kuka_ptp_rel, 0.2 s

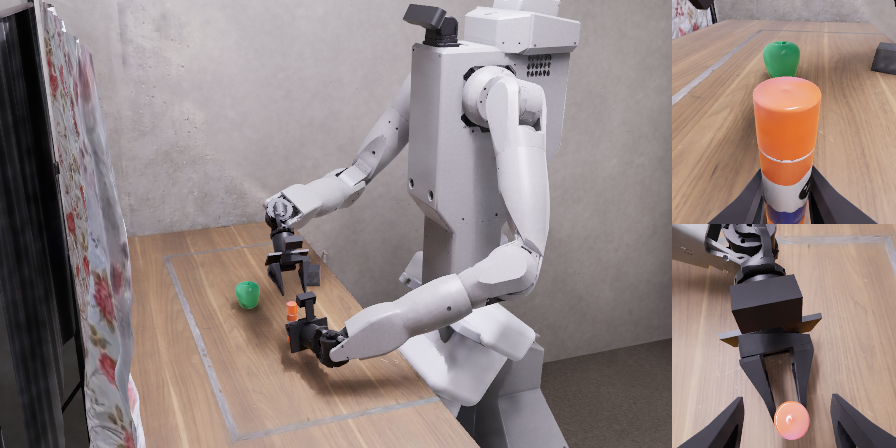R joints -34 -15 50 84 3 -37 57, 558 174 164, 2 71 -70, 100 -2 0, 53. L joints 16 37 -33 -68 32 -18 65, 561 176 65, 19 -97 -18, -98 -19 0, 26. Camera 981 1716 918, -31 -89 -34, -94 33 0

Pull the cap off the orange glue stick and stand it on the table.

R: PTP_REL {A1 0.37, A2 0.15, A3 0.21, A4 -1.18, A5 0.10, A6 1.31, A7 -0.43}
R: GRIP(53.8)
L: GRIP(0.0)
